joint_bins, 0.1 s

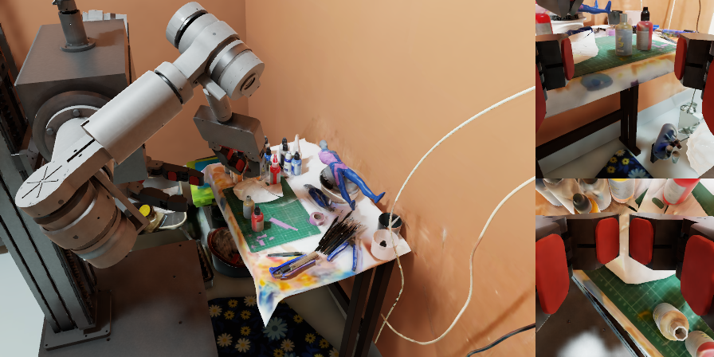R joints 24 115 131 70 -48 26 23, 362 127 91, 25 35 -90, 77 -64 -3, 3. L joints 98 59 28 -82 107 94 -122, 185 111 61, 85 -52 -9, -53 -85 -4, 106. Camera 139 -895 884, 22 75 -62, 96 -27 0

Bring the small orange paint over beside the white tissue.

114 128 139 123 100 140 148 19 128 128 128 128 128 128 128 255
